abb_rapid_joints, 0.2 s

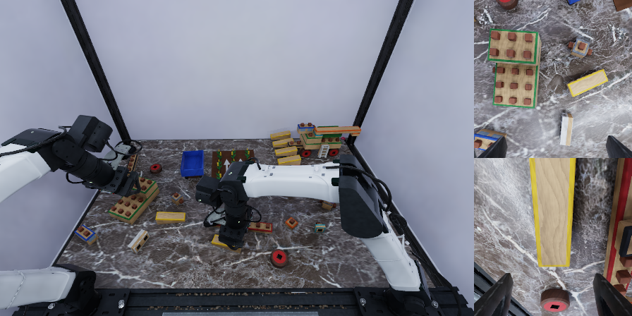R joints 71 130 112 -73 1 -3, 158 10 64, 0 -1 -100, 95 -32 0, 65. L joints -17 64 65 -66 0 0, 239 331 200, 40 -12 -91, -26 -96 1, 83. Camera -179 3 660, 76 1 -65, 0 -100 -1
T_ROB_R: MoveAbsJ [71.4,130.1,111.9,-72.9,0.7,-2.6], vmax, fine, tool0;
T_ROB_R: g_MoveTo 64.8;
T_ROB_L: MoveAbsJ [-17.1,64.3,64.8,-66.3,0.2,0.2], vmax, fine, tool0;
T_ROB_L: g_MoveTo 83.1;

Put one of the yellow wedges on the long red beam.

T_ROB_R: MoveAbsJ [71.1,131.0,105.1,-64.5,0.8,-2.7], vmax, fine, tool0;
T_ROB_R: g_MoveTo 65.4;
T_ROB_L: MoveAbsJ [-17.1,64.3,64.8,-66.4,0.2,0.2], vmax, fine, tool0;
T_ROB_L: g_MoveTo 83.0;
